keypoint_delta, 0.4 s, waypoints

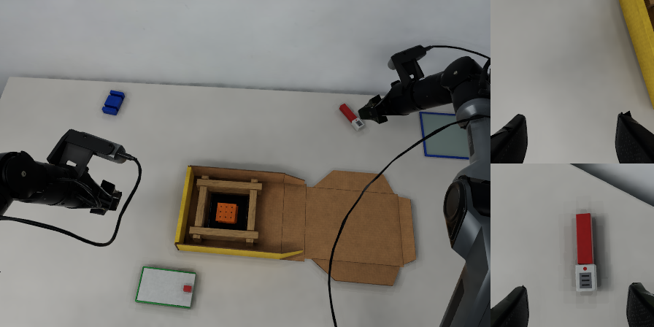R 276 729 506, -39 85 35, 84 18 51, 57. L -249 662 282, 22 93 30, 91 -9 -39, 52. Camera 821, 0 89 46, 100 0 0

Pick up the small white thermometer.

R495522506511502505489497492 L500500500504499498496500502
